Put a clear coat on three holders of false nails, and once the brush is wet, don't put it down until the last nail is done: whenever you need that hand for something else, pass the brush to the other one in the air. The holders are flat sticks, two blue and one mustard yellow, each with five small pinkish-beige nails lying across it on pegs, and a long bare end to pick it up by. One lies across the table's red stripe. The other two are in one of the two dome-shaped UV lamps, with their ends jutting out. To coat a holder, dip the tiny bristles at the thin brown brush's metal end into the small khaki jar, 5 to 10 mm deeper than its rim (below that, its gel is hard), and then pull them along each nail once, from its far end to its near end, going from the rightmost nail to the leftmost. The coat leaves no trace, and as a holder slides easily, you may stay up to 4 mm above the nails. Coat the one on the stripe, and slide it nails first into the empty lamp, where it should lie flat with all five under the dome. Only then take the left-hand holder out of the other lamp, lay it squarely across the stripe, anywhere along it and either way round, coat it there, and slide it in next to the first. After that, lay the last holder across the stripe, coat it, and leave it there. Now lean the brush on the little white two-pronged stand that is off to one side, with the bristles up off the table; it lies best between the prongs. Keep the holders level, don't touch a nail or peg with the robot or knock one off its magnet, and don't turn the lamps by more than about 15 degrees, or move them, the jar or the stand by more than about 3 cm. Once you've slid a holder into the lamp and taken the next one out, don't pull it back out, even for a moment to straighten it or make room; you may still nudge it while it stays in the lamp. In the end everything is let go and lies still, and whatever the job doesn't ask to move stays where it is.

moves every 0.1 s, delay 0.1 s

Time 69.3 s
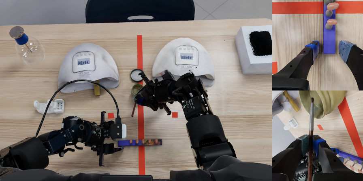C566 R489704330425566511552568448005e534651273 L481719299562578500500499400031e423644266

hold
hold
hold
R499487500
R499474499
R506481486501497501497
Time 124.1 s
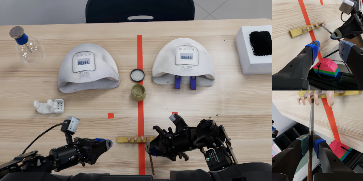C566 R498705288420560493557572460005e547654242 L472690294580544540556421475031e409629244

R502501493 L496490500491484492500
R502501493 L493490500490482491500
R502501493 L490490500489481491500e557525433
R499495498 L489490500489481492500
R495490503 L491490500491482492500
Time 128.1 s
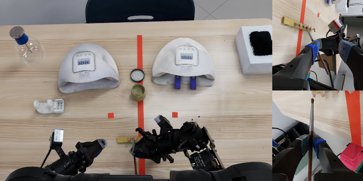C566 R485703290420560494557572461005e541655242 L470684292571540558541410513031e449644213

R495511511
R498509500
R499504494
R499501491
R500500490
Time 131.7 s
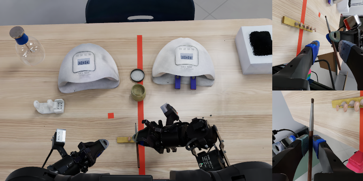C566 R489693297417555512550582473005e543654238 L473685292570541558542410513031e450645213

R502496517506504504497 L520498499e497496496
R502496514505504503497e490502502 L516499499e490496496
R501496515506504503497e490502502 L516501498500501501500
R501496515505503503497 L518499498
R502497512504503502497 L514498499
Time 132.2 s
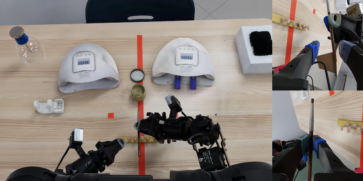C566 R490691305416549522545587480005e540655240 L483684292570541558542410512031e452644212

R502496511504503502497 L512499499e488498499
R501497509504502503497 L510499499e484498500
R500497510504502502497 L510500496
R500497509503503502497 L509499498
R500496509503503502497 L508500499
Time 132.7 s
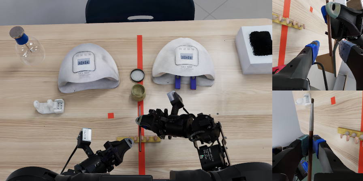C566 R491691309415545528543589484005e540655241 L488684292571541558542410512031e450643212

R501497507502502502497 L507499499e491500501
R500497505 L505499499e489499501
R500498504 L502500498
R500498503 L501499499
R500497503
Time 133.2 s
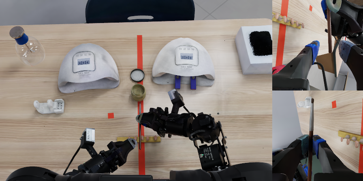C566 R491690310415544529542590485005e540655242 L490685292570541558542410512031e449643212

R499498502
R499499501
hold
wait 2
L506502505499501500500
L512504510498501499500
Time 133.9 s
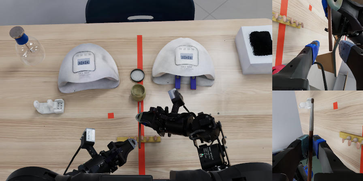C566 R491690310415544530541590485005e540656242 L491685292571541557542410514031e449644213

L516504513
L516507511497501499500
L510505507498501500469e496507510
L504502503500500500469e492503505
L500502499499500501483
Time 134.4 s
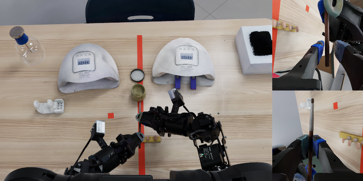C566 R491690311415543530541590485005e540656242 L496686297571542556541410515006e450647217

L501501499499501500495
L501501500500501500495
L500501500500501500495
R500500500500500500525
R500500500500500500525
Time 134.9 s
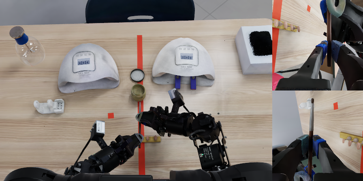C566 R491690311415543530541590485008e540656242 L496686297571542556541410515005e448647217

R500500500500500500517
hold
hold
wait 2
R514495496
R527489492
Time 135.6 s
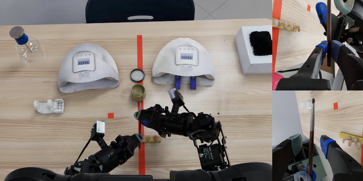C566 R492689310415543530540590485028e540655242 L496686297572542556541410515006e448647217

R529491492
R529496495e505498495
R534500497e504499500
R532501500
R531503499 L487504503501499505495e488499501
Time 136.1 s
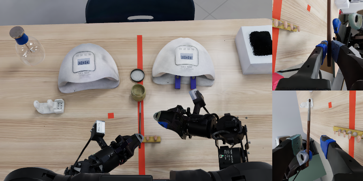C566 R508686308415543531540590485028e545654239 L496686297572542556541410515006e447647218

R535503499 L473507506503499511495e482498502
R533503500 L472507507503499512495
R518502501 L470505510504498512495
R505500501e497502503 L466507510504498514495
Re495502503 L470505509503498512495
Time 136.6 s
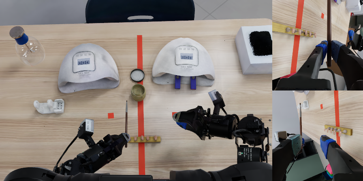C566 R519687308415543530541590485028e549653240 L484690299563552557556418513006e442646218

L471505509503498512495
L466506510504498514495
L470505509504498512495
L470506509504498512495
L466509509504498514495
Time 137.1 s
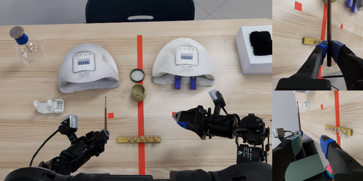C566 R519687308415543531540590485028e548653241 L468694303549561562573432510006e436645219

L469507508503498513495
L471507508503499512495
L466507509504498514495
L469507508503498512495
L470506508503498512495
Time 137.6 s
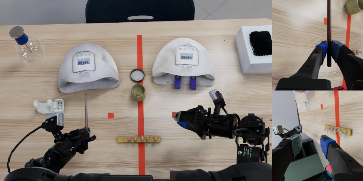C566 R519687308415543530540590485028e548653241 L453698306533567566586450508006e432644221

L466507509504499514495
L470506508503499512495
L470507507502498512495
L466507509504498514495
L470506508503498512495
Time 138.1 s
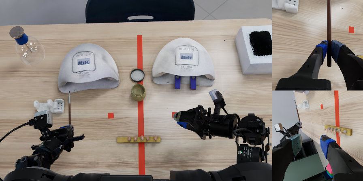C566 R519687308415543531540590485028e548653241 L437701310516569570595470508006e429644224

L470506507503498511495
L469506508504499512495
L470506506503499512495
L483503504501499507495
L487503503501499505495
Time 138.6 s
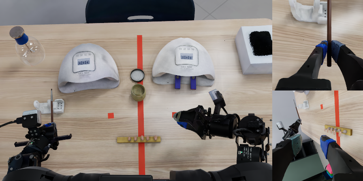C566 R519687308415543531540590485028e548653241 L425704313504568573599485508006e428645227

L486503504502499506495
L485503503501499506495
L489502503501500505495
L491502503502500505495
L493502502501500504495
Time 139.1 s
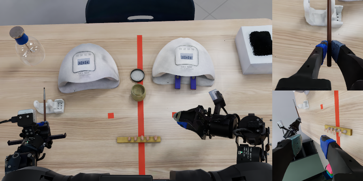C566 R519687308415543531540590485028e548653241 L419705315497567575599495509006e427645228

L493502501500500503495
L492501502501500503495
L493502502501500504495
L496501501
hold
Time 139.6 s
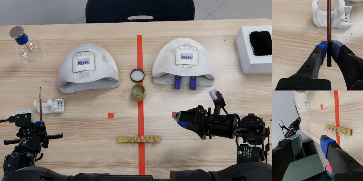C566 R519687308415543531540590485028e548653241 L416706315494566575600499509006e426645230

hold
hold
hold
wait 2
L500510500
L501521499
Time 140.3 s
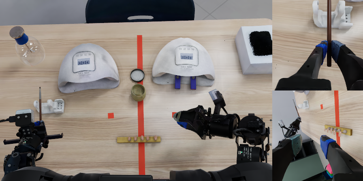C566 R519687308415543531540590485028e548653241 L415706315493566575600500509006e427646230

L502526498
L503525497
L501517499
L502512499
L502506500501500499515
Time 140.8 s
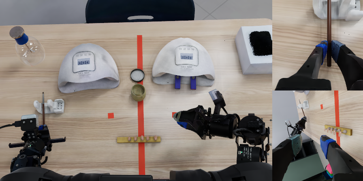C566 R519687308415543531540590485028e548653241 L415716315492566575600501510006e429649234

L503503499500500499515
L502502499500500500511
L503501500
L503501500
L502501500
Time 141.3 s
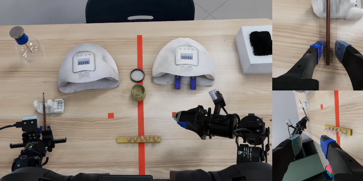C566 R519687308415543531540590485028e548653241 L415717315492565575600501509019e429649234

hold
L502491493
L502482487
L500470486500500500521
L498462489501500500521
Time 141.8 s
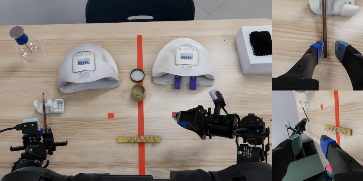C566 R519687308415543531540590485028e548653241 L416712310493566574600500509029e428646229

L499455492502500500511
L499452493
L500468498
L500487501
L499498500
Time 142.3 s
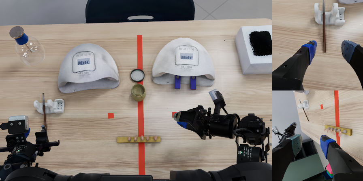C566 R519687308415543531540590485028e548653241 L417696308493565576600500509039e425638220

hold
hold
L498499500
hold
hold
hold
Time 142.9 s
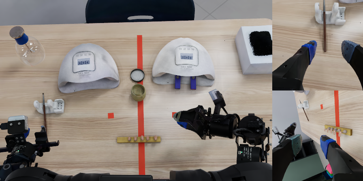C566 R519687308415543531540590485028e548653241 L416696307493565576600500509039e424638220

hold
hold
hold
hold
hold
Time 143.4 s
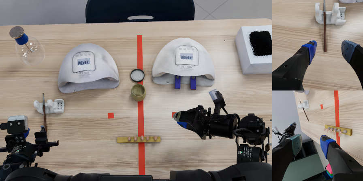C566 R519687308415543531540590485028e548653241 L416696307493565576600500509039e424638220

hold
hold
hold
hold
hold
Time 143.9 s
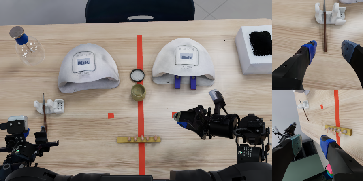C566 R519687308415543531540590485028e548653241 L416696307493565576600500509039e424638220

done
